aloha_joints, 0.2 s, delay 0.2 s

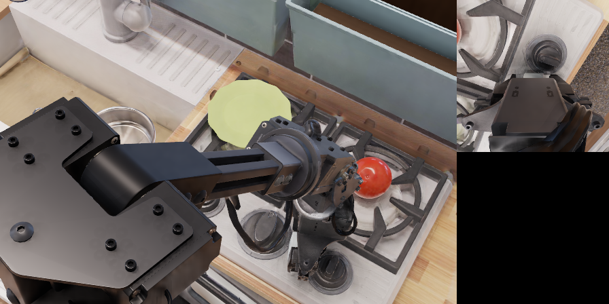R joints -13 6 38 0 45 53, 244 -55 24, -2 -1 -100, -92 -40 2, 41. Camera -11 -128 600, 45 29 -84, 54 -84 0
[-0.220, 0.105, 0.665, 0.004, 0.786, 0.925, 0.73]

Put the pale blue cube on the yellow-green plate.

[-0.208, 0.092, 0.652, 0.012, 0.792, 0.933, 0.00]
